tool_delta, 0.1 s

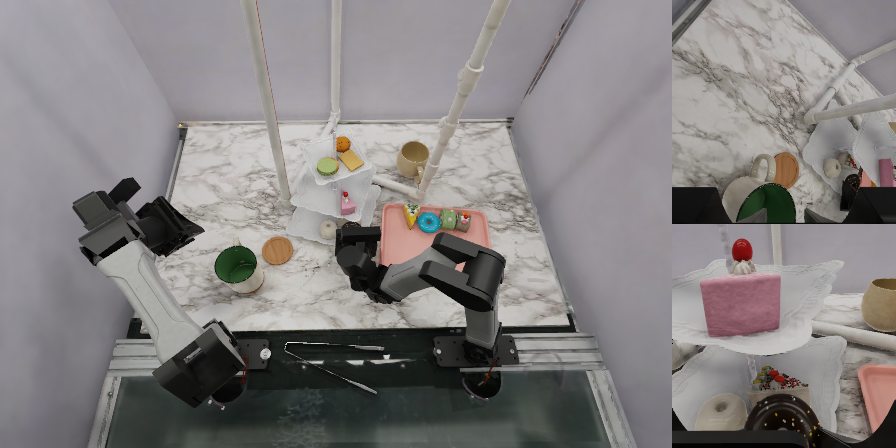R 46 918 475, -8 23 97, 100 5 7, 56. L -307 718 373, 22 69 69, 77 -56 32, 32. Camera 961, 0 87 49, 100 0 0

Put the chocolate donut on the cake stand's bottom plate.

R498498501502499498494 L500500500500500500501
